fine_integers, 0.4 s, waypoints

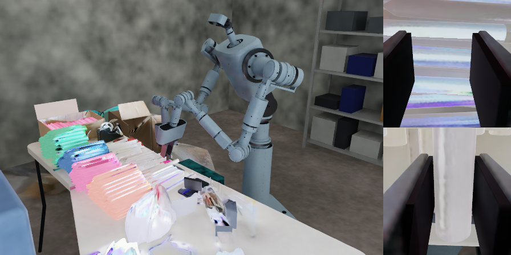R 519 -11 107, -2 2 -100, 43 -90 -3, 19. L 558 132 194, 16 -28 -95, -87 -49 0, 30. Base. Head 0 63. Camera 905 1622 887, -29 -89 -34, -95 31 0
51859,-1112,10665,-30366,-6892,161,1931,55846,13156,19435,25451,-14786,4219,3029,0,0,0,-5,10979

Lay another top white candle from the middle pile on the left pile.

51890,-1073,9047,-30423,-6756,203,616,57627,16262,20324,25666,-14753,4006,3062,-9,-15,-9,0,10961
